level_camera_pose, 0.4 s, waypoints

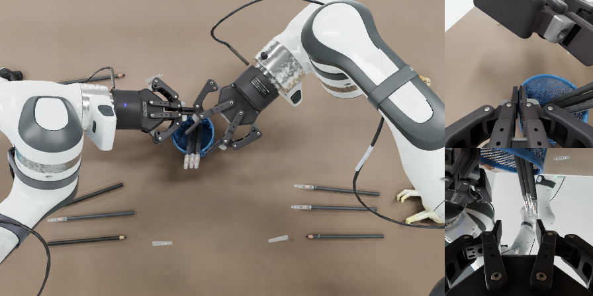R -35 711 101, -73 20 -66, 68 22 -70, 50. L -55 780 168, 88 47 7, 8 0 -100, 6. Camera 883, 1 99 12, 100 -1 0
R491678275427520434568522430050 L486695292588547507508500400006

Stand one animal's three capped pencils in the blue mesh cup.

R494676278427519435568522430050 L486695292588547507508500400032
